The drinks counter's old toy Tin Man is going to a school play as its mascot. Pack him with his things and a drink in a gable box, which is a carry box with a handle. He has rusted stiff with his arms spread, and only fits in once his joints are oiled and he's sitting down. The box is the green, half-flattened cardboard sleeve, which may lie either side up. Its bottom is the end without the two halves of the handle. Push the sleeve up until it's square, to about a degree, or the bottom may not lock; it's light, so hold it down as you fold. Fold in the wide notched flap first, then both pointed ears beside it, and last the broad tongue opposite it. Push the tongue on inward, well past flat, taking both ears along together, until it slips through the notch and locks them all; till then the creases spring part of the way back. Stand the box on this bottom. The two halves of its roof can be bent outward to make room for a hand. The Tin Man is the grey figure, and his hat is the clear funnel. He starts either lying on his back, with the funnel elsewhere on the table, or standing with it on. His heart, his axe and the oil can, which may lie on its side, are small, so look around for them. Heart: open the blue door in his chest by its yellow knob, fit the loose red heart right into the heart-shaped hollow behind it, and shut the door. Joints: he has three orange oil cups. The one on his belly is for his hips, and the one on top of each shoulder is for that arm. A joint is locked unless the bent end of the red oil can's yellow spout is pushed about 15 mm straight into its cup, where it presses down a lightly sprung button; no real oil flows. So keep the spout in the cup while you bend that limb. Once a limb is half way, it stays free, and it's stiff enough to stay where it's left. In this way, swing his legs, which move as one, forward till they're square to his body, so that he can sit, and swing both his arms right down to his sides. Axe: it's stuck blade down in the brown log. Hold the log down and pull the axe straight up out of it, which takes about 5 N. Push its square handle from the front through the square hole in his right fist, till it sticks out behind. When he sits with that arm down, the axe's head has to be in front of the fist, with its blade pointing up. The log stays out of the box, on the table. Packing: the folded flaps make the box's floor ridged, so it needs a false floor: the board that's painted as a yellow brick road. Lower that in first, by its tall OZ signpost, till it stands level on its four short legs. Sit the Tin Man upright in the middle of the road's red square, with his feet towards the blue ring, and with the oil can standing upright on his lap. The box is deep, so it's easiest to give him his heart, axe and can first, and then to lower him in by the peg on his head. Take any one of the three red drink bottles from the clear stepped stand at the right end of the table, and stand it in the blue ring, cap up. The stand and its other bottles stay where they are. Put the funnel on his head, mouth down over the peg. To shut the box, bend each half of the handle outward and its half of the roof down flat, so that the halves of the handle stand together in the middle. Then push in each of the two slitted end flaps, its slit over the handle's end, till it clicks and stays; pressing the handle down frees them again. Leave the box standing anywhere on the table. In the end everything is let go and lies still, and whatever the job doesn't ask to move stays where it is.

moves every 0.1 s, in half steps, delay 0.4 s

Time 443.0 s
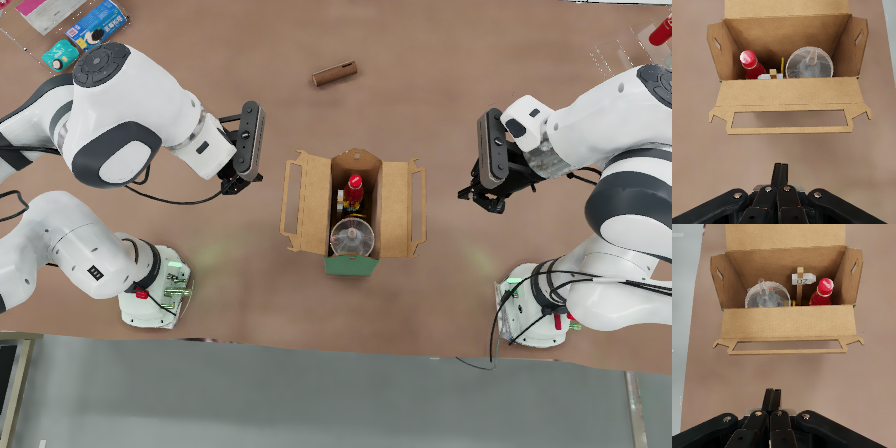C575 R562681312466594498505504600002e683632245 L461683321533594498494500400000e342627250

R491508520508502501498 L502502496
R491508520508502501498
R491508520508502501498
R493508516507502499498
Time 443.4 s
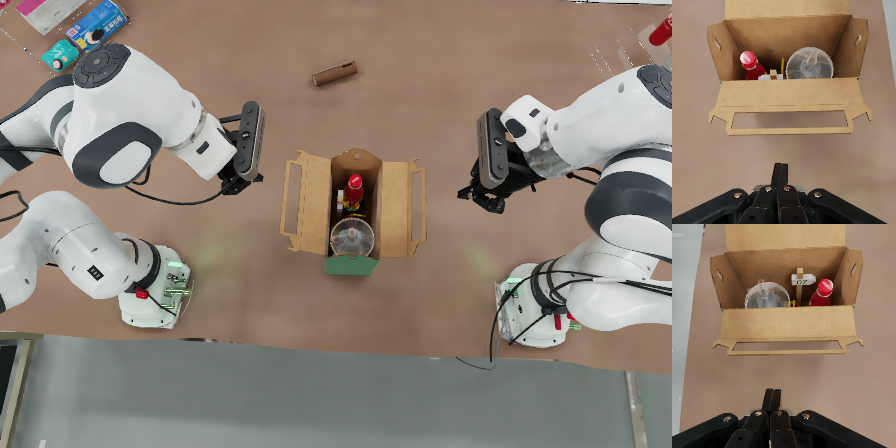C575 R561681312466594498505504600002e683632245 L461683321534594498494500400000e342627250

R495506511505500498498
R497504507
R496502505
R496502505
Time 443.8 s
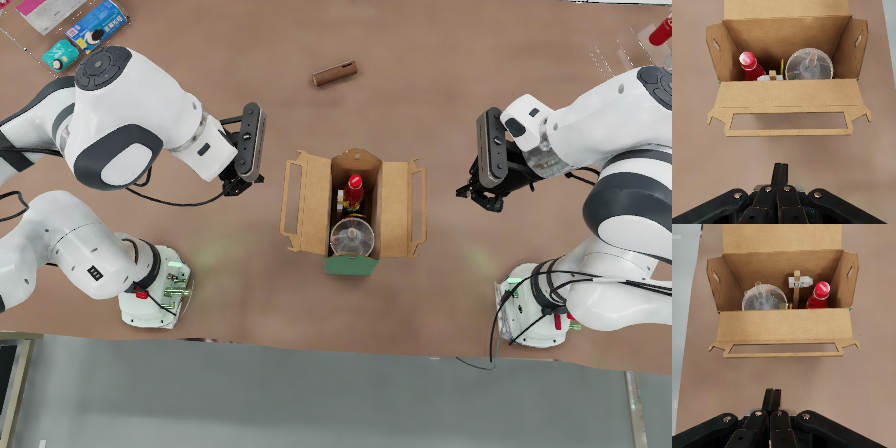C575 R561682314465594500505502600002e683632245 L462683321534594498494500400000e342627251

R496502505
R496502505
R497502503
hold
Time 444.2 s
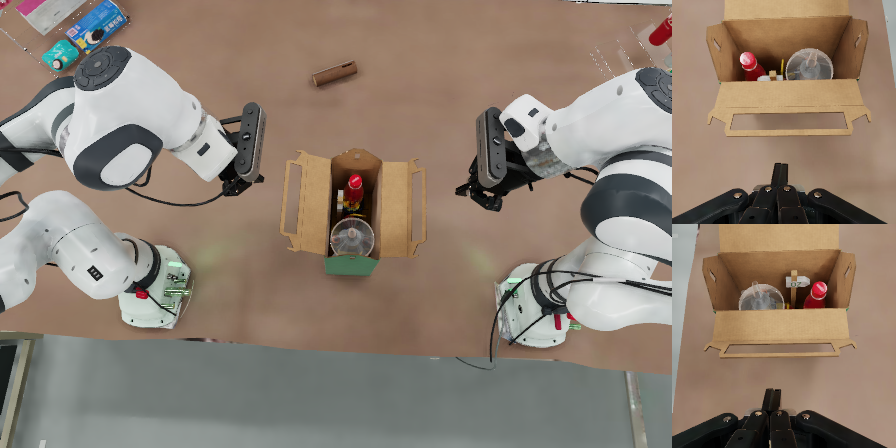C575 R561682314465594501505501600002e682632245 L462683321534594498494500400000e342627250

hold
hold
hold
hold
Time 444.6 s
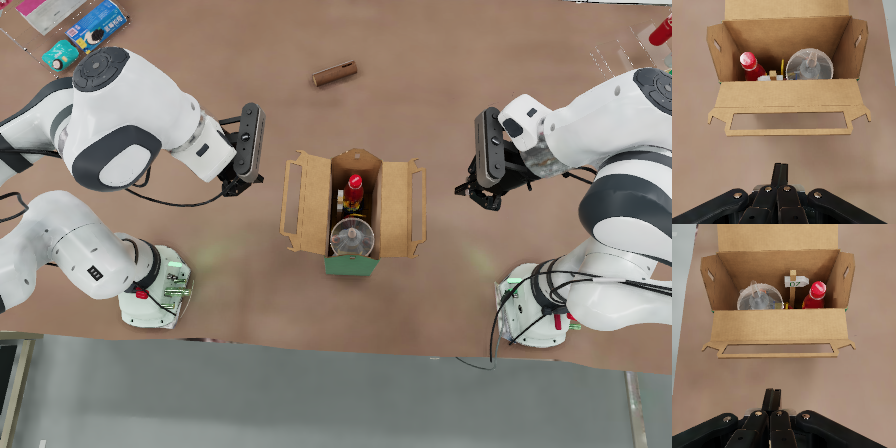C575 R560683315466594501505501600002e682631245 L461683320534594498494500400000e341628250

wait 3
R494504508491530505514 L491520500499502497500
R489512515480556511509 L484538502498502495500
R485520520470578513516 L475554502500502491500
R483528519462588516508 L471560501500504489500
R483530519460592517519 L474562500501504487500
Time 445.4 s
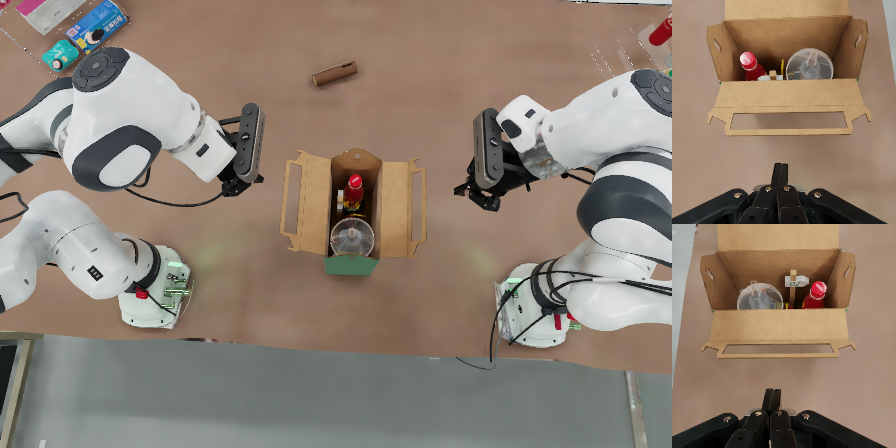C575 R560682315466594502507501600005e681631245 L461684320534594498494500400000e341628250

R483530519458594517511 L479562497501504487500
R483530519455594518515 L488564497500506489500
R483530519454592519506 L495564498500506489500
R483532519453592519500 L499564497501506494500
